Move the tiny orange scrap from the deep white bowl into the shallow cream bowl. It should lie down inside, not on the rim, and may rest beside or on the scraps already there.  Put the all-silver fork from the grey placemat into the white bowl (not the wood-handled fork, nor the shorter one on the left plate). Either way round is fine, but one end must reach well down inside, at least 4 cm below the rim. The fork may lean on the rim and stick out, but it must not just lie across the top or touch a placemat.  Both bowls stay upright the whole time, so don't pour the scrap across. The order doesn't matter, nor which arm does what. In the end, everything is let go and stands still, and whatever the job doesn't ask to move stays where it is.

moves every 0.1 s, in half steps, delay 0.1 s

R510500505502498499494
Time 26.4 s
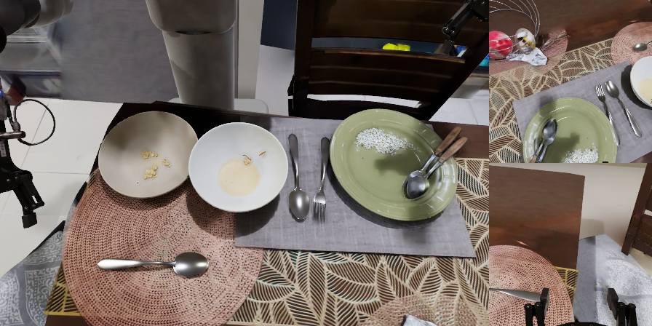C562 R419600281511554416401500487071e398597407 L584573335478583448408499539070e590538445

R520500510506496498494
R545502518512492498500
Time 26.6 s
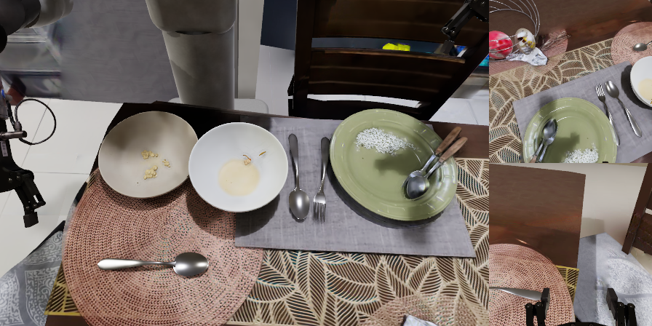C562 R421601282512556418401501486066e398597406 L584573335478583448408499539070e590538445

R562500525516488497500
R548496515509492497500
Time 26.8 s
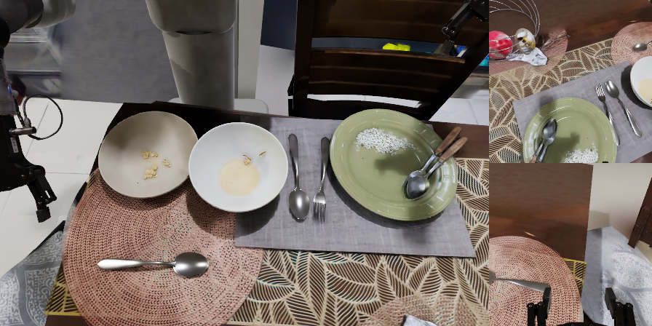C562 R428602285517561422402504482066e398597404 L584573335478583448408499539070e590538445

R538496517509492501488
R556500527514488497488
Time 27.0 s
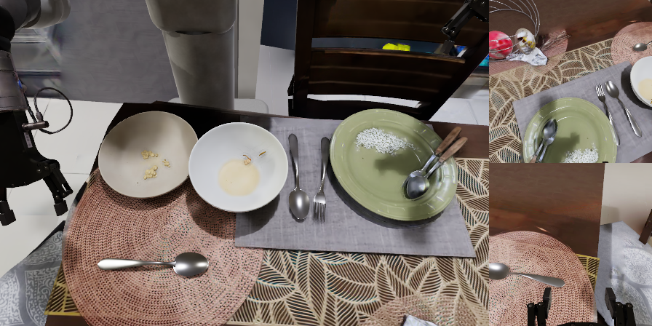C562 R430601286518562424402505481064e396597402 L584573335478583448408499539070e590538445

R555500525515488501492
R559500524515488501500e463480449
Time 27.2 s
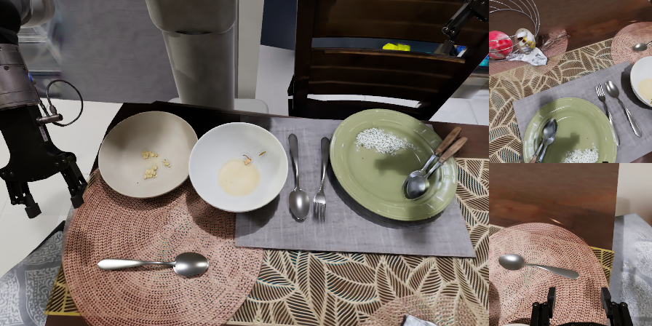C562 R438602290523568430403508476054e390594397 L584573335478583448408499539070e590538445

R562500525515486499500
R557500525515488499500
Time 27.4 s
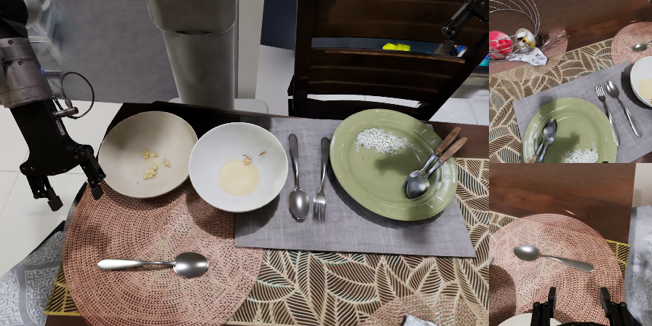C562 R443602293525571434404510473054e388593394 L584573335478583448408499539070e590538445

R561500523514490497488e508496455
R565500524514490497488e509494452
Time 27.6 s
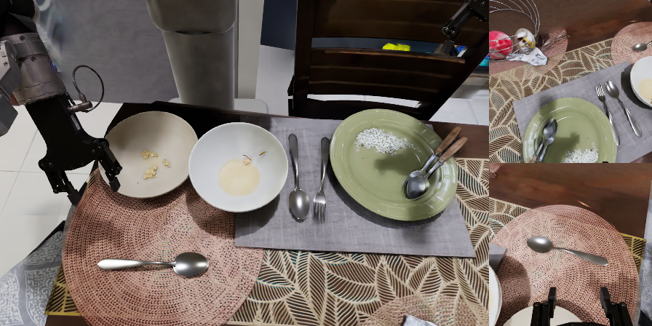C562 R449603296528575440405512470052e388592389 L584573335478583448408499539070e590538445

R562502525514492497493
R564500525514494497500
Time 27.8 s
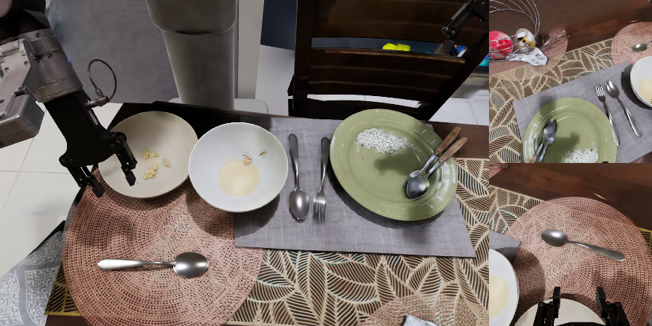C562 R457603300531578446407515467043e388591383 L584573335478583448408499539070e590538445

R566502526514496497500e429416398
R549502519510498505500e439408396
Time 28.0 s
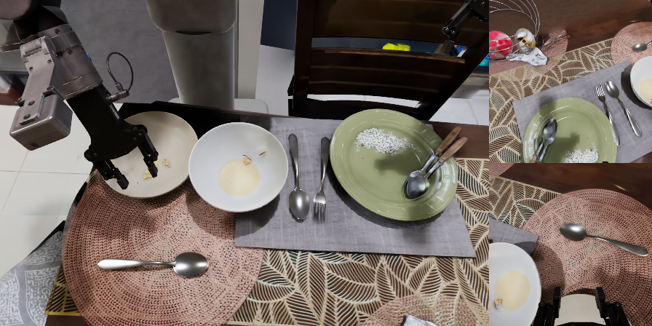C562 R465604303535580452408521468043e384585375 L584573335478583448408499539070e590538445

R549502519510500505488
R558500522510500503488
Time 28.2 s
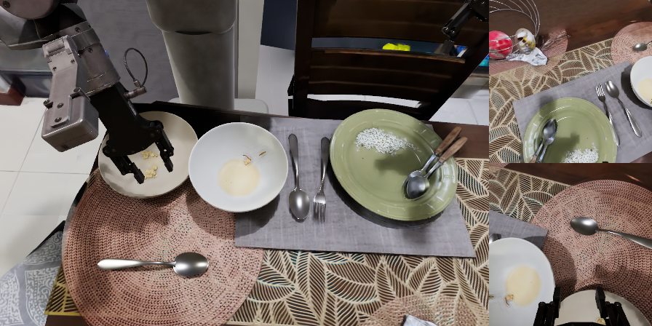C562 R469604305534582455408521468041e381578367 L584573335478583448408499539070e590538445

R556500521508502504492e508422413
R558498520510502503500e522424416
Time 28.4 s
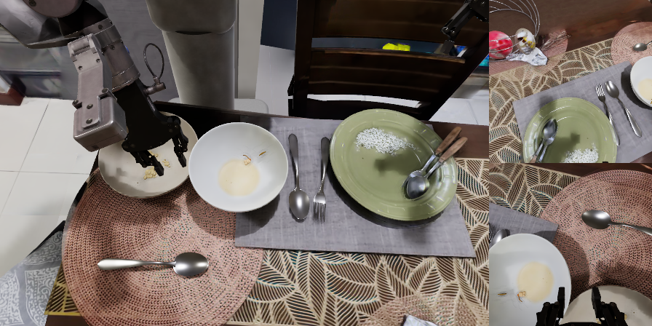C562 R475605308533585459407522470032e381572359 L584573335478583448408499539070e590538445

R563498523509500501500
R562498521508502499500
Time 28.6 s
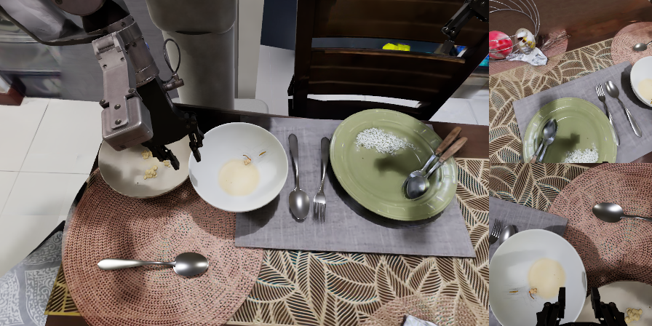C562 R483605312533587462407523473031e385564349 L584573335478583448408499539070e590538445

R562506527511502500492e551454444
R562510525511504502492e558456448
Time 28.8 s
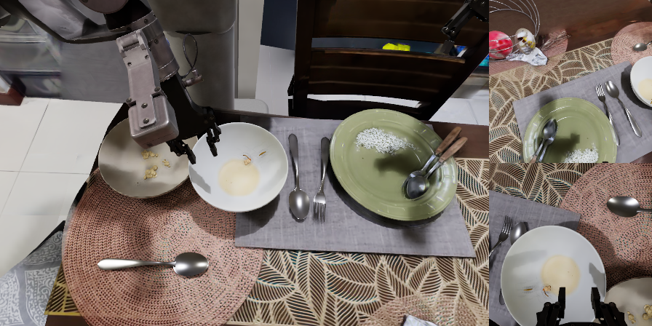C562 R488606314533588466406525474030e389561345 L584573335478583448408499539070e590538445

R551508520510504503495
R543526521511506502500
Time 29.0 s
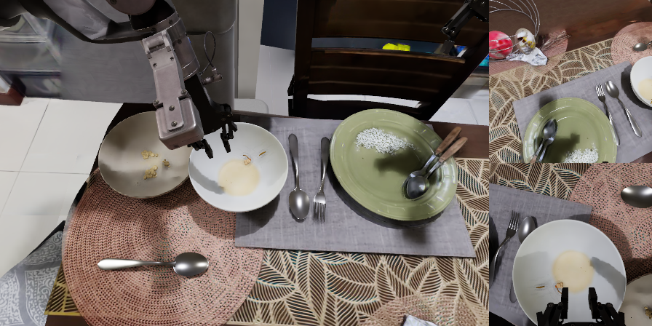C562 R494607317531590469406525477024e394558341 L584573335478583448408499539070e590538445

R539542522514510504500
R531542523512508504500e542498486
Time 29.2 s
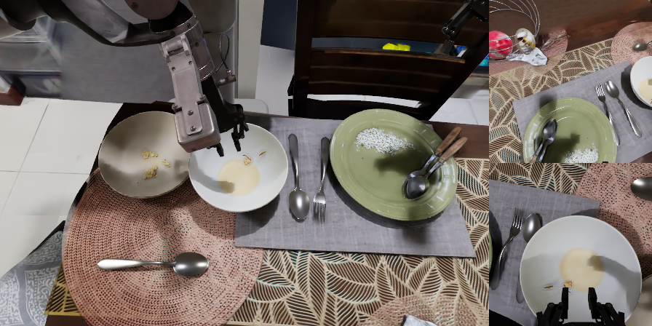C562 R498610319530591472405525481024e399558339 L584573335478583448408499539070e590538445

R519536517510506503500
R510532509507508502500
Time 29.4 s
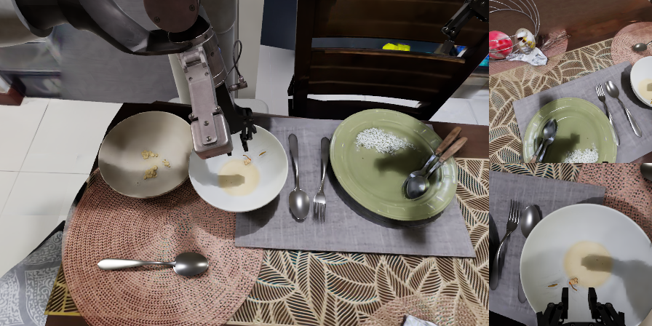C562 R501614321528593475404524485024e403558338 L584573335478583448408499539070e590538445

R508530510507508502500
R508524510505504502500e515496495
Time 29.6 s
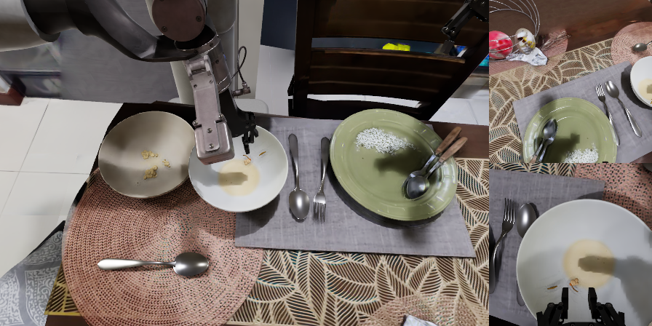C562 R501617322526594477404524488024e404559338 L584573335478583448408499539070e590538445

R506520506505504502500e513492494
R504514501
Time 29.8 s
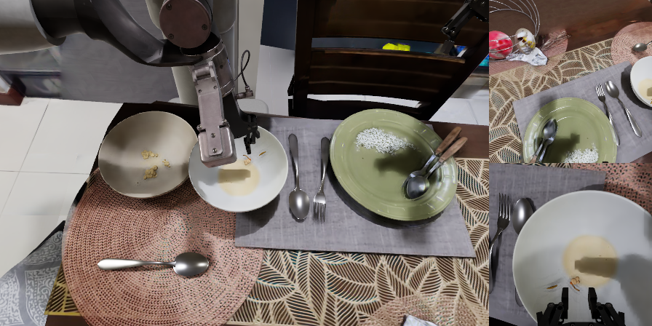C562 R502620323525594479403523490024e406559337 L584573335478583448408499539070e590538445

R505512502503502501500
R504514505503504501500
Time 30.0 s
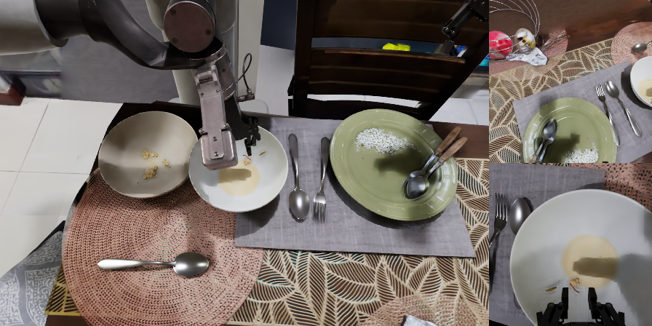C562 R502621323524595479403523491024e407559337 L584573335478583448408499539070e590538445

R504516505
R504514505503502501500
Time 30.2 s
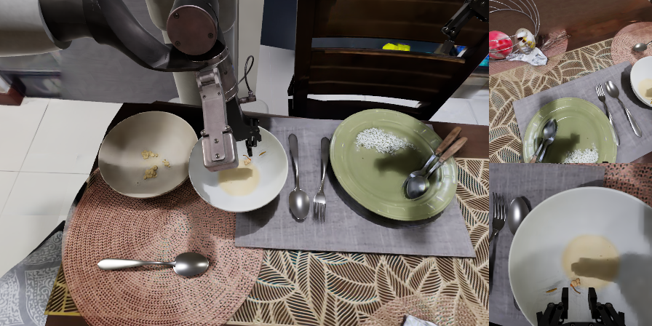C562 R503623324524595479403523493024e408559337 L584573335478583448408499539070e590538445

R503508503
hold
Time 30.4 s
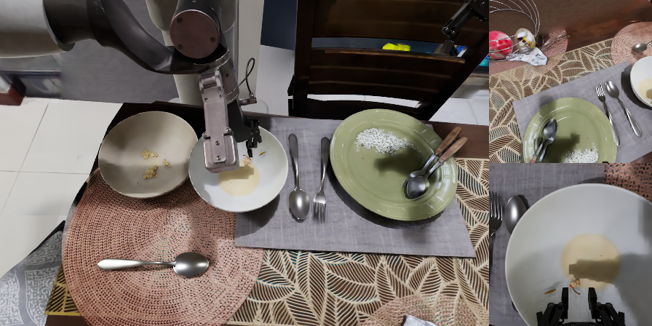C562 R503624324523595480403522493024e408560338 L584573335478583448408499539070e590538445

hold
hold
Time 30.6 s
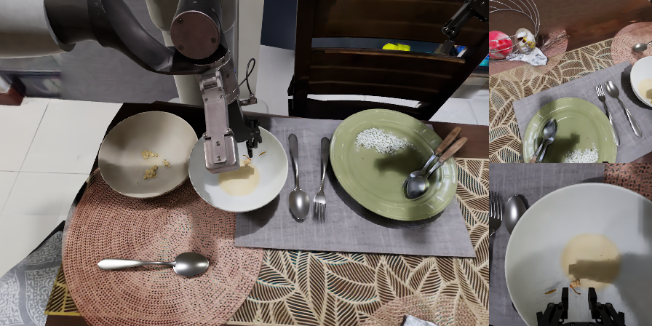C562 R503624324523595480403522493024e408560338 L584573335478583448408499539070e590538445

R502506499502502499500
R503510497503504497500
R503510497
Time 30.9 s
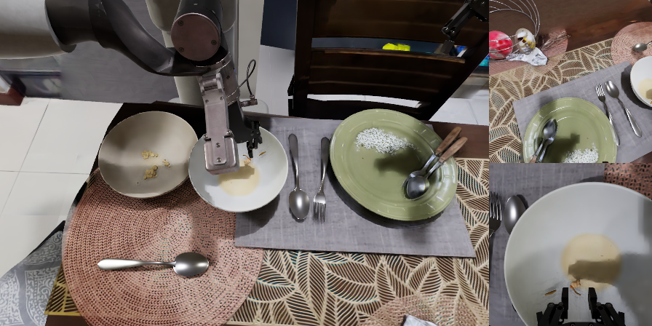C562 R504625324524595481403523494024e408560338 L584573335478583448408499539070e590538445

R501512496502504499500
R500514494502506499500
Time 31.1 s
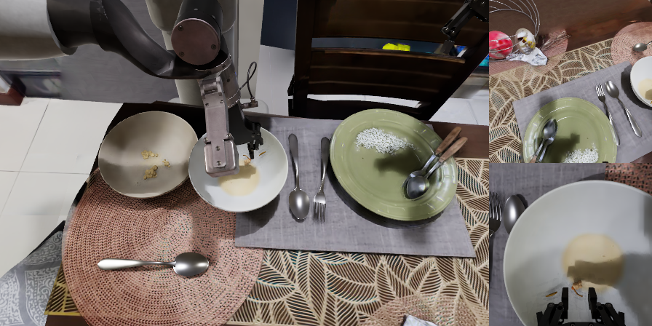C562 R504626324524595481403524496024e408561338 L584573335478583448408499539070e590538445

R501512496
R503512497502504499500
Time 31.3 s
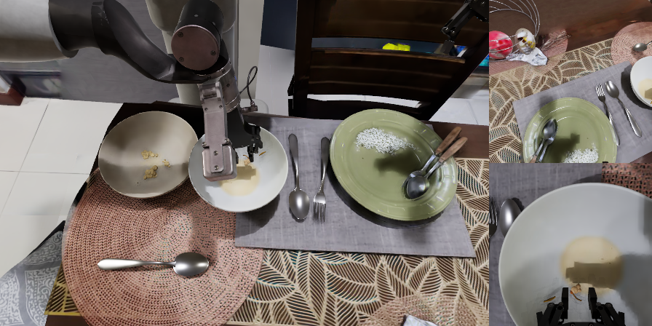C562 R504627323524595481403524497024e408562338 L584573335478583448408499539070e590538445

R505512496502506499500
R503512497
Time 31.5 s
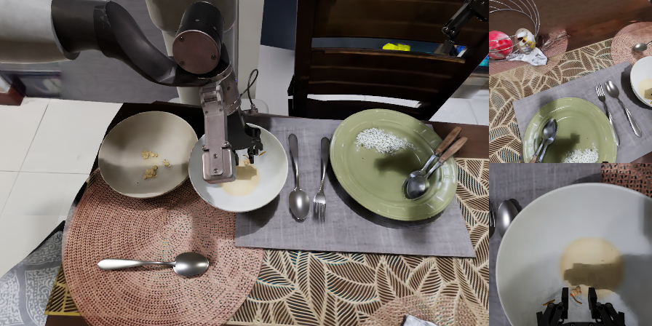C562 R504629323524595481403524500024e409562339 L584573335478583448408499539070e590538445

R504512499501502497500
R502514499503504497500
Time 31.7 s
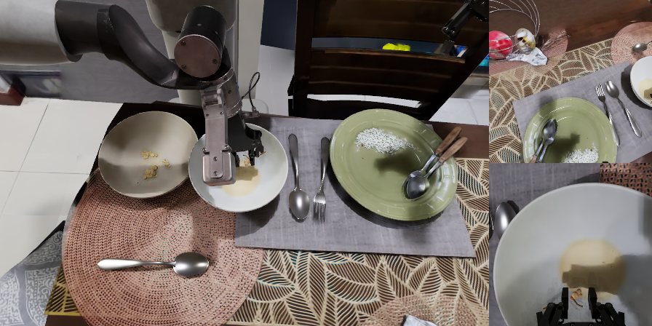C562 R504629323524595481403525501024e409563339 L584573335478583448408499539070e590538445

R499512498
R500510500
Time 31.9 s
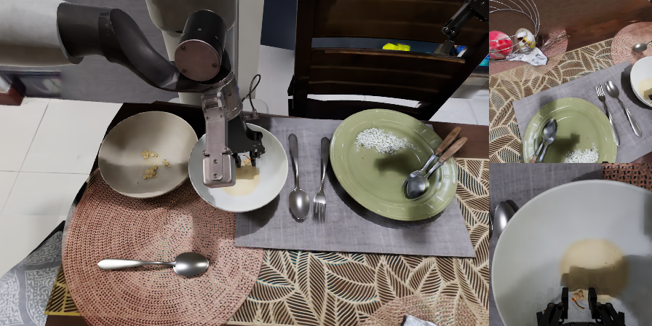C562 R505631323525595482403526502024e409564339 L584573335478583448408499539070e590538445

R501510504
R501508504
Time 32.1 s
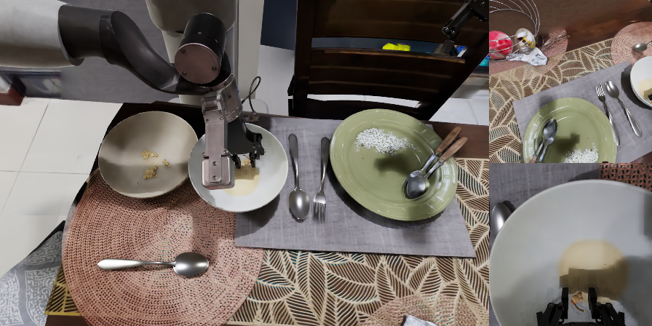C562 R505632323525595482403526502024e409564340 L584573335478583448408499539070e590538445

R501506504
R501508504
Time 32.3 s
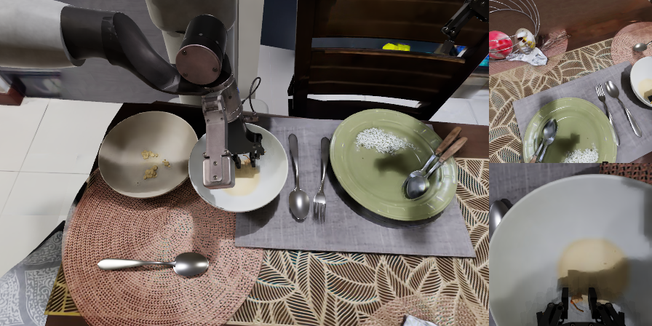C562 R505632323525595482403526503024e409564340 L584573335478583448408499539070e590538445

R503510508e503514508
R500500500
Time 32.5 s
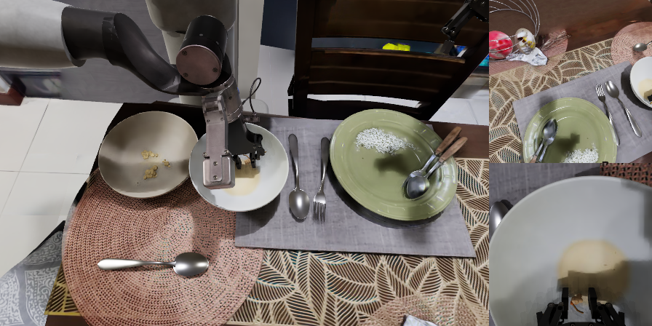C562 R505633323525595481403526503024e409565340 L584573335478583448408499539070e590538445

R500500500500500500500
hold
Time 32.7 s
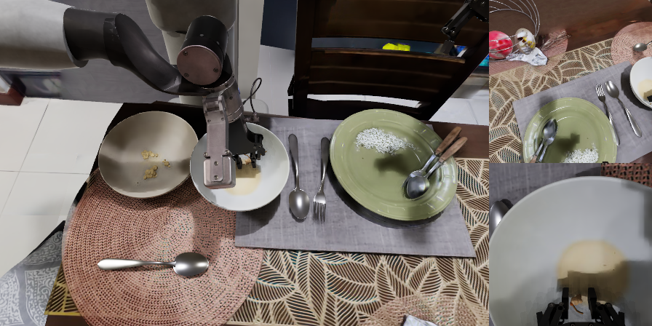C562 R505633323525595482403526503023e410566340 L584573335478583448408499539070e590538445

hold
hold
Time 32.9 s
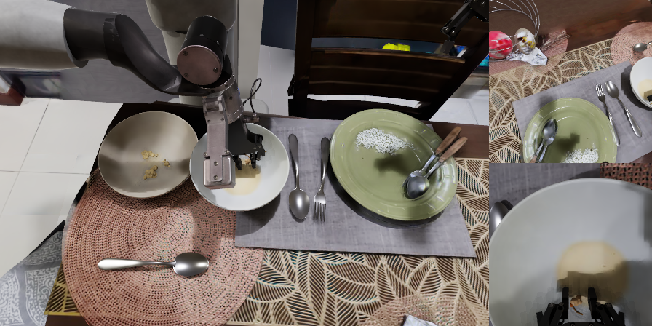C562 R505633323525595481403526503023e410566341 L584573335478583448408499539070e590538445

hold
R501504502500500500493
R501506502500500500493
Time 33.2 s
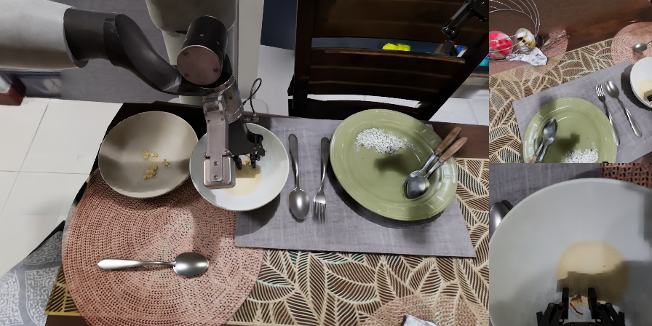C562 R505633323525595481403526503021e410566341 L584573335478583448408499539070e590538445

R501506502500500500495
hold
